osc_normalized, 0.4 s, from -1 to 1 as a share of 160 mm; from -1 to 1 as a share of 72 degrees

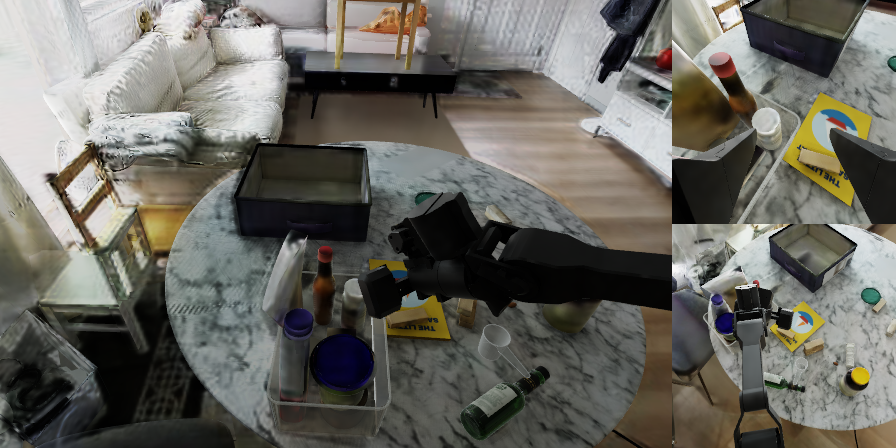R 555 103 166, 74 -12 -66, -15 -99 0, 67. Camera 289 462 608, 59 -51 -62, -63 -77 4

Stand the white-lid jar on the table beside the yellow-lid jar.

[0.133, 0.142, -0.062, 0.005, 0.007, 0.020, -0.56]
